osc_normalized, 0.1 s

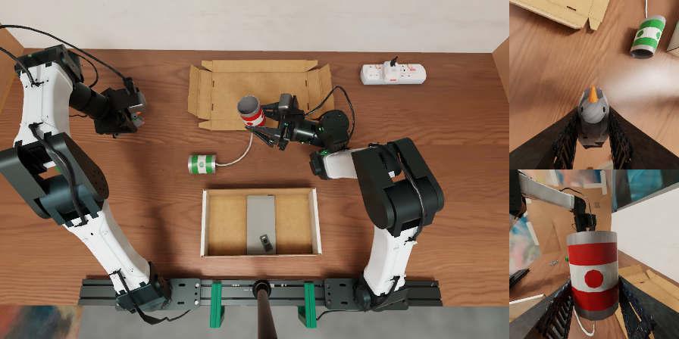R 401 23 185, 21 97 8, 98 -21 -1, 52. L 419 347 119, 6 -36 -93, -94 -34 7, 37. Camera 65 30 790, 32 -1 -95, 0 -100 1

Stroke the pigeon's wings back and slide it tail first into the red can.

[0.038, 0.038, 0.022, 0.021, -0.009, -0.010, 0.15, 0.008, -0.021, 0.033, -0.052, -0.027, -0.002, 0.57]
